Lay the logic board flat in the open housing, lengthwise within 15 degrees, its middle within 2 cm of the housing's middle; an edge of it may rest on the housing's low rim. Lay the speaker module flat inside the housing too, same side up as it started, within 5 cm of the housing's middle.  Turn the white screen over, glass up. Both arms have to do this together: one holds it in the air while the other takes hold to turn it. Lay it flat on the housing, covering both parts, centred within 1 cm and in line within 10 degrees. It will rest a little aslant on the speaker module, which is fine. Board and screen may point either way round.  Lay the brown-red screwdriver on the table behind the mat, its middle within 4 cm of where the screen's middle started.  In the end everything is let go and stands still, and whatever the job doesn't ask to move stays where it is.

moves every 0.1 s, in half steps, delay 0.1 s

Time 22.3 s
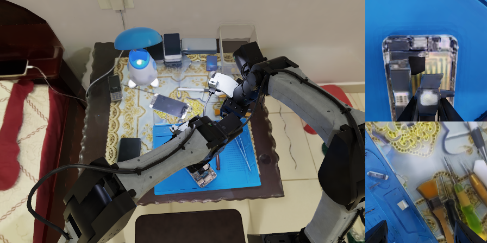C566 R539661338471595513545501589060 L514673300492599511580500559020

hold
hold
hold
L498514498497502503500
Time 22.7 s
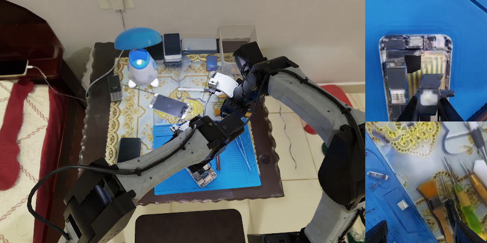C566 R539661338471595513545501589060 L514672301493599512580499560020

L495528497494502507500
L495526497495502505500
L497514497
L498500498500502500514
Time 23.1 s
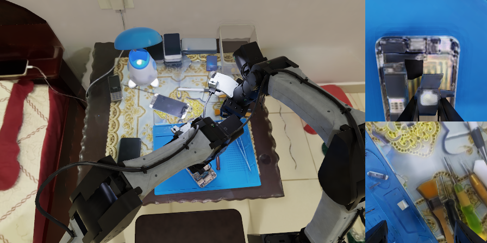C566 R539661338471595513545501589060 L514676300490599510580502560020

L498500498500502500509
hold
hold
hold
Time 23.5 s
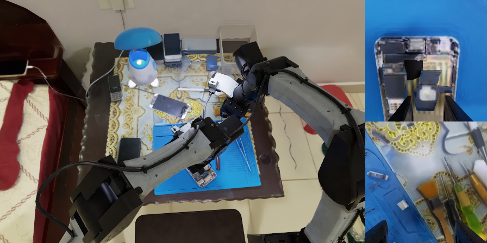C566 R539661338471595513545501589060 L514676301490599510580502560029

hold
L497500497
L497500497
L497500497
L497500497
hold
L500480500500500498500
L502462502503500497500
